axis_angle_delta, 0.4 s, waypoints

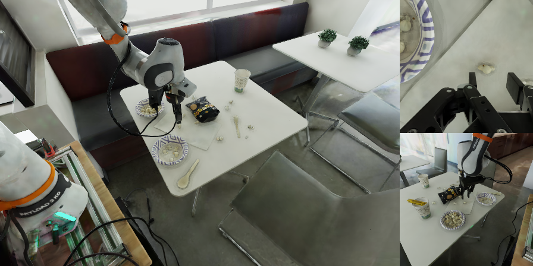R 503 80 64, 2 1 -100, 48 88 2, 43. Camera 176 -430 646, 44 49 -75, 75 -67 1

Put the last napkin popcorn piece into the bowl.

position: 0.4 0.1 -0.8; rotation: -0.28 0.69 -0.67 1.5; gripper: 4.2
